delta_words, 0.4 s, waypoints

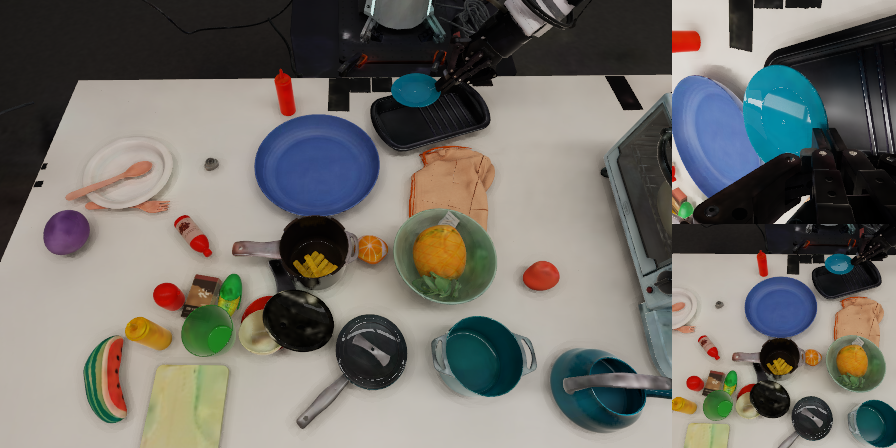R 212 550 591, -60 80 -5, 80 60 5, 5. Camera 661, 0 89 45, 100 0 0

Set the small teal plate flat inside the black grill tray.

R right 6 down 78 near 12 tipnear 1 ccw 1 close 5
